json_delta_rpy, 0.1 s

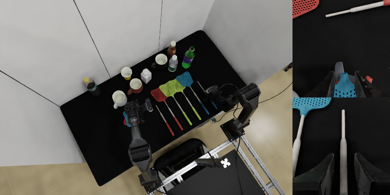R 282 -307 21, 73 0 -68, 0 -100 0, 26. L 352 157 118, -2 -24 -97, -98 20 -2, 26. Camera 85 254 1362, 26 -13 -96, -49 -87 -1

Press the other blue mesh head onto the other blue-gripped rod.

{"right": {"position": {"x": 0.4, "y": -0.1, "z": -1.8}, "grip": 0.27}, "left": {"position": {"x": 0.4, "y": -0.4, "z": -2.3}, "rotation": {"roll": -0.2, "pitch": -0.2, "yaw": 0.0}, "grip": 0.26}}
